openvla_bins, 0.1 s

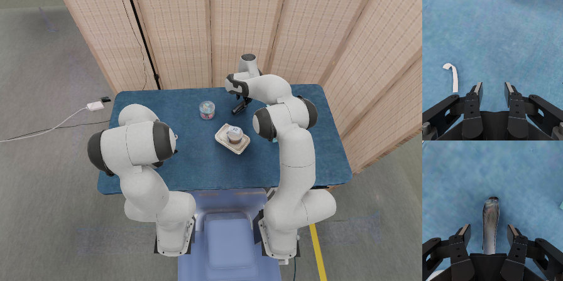R 187 -243 1381, 2 48 87, 66 65 -38, 54. L -206 41 1253, 40 24 88, 49 76 -43, 34. Camera 1179, -2 -48 -88

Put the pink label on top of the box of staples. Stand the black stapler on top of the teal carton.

128 127 129 128 128 128 163 124 119 132 128 126 125 101
